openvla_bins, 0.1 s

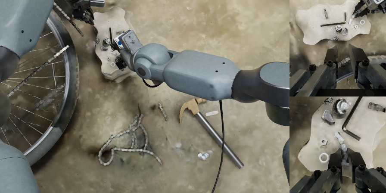R -87 -136 1231, -36 -14 92, 78 -58 22, 11. L -158 -228 1079, 20 27 94, 3 96 -28, 16. Camera 1264, 0 -23 -97

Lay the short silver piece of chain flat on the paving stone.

128 129 128 128 128 128 62 128 128 128 128 128 128 40
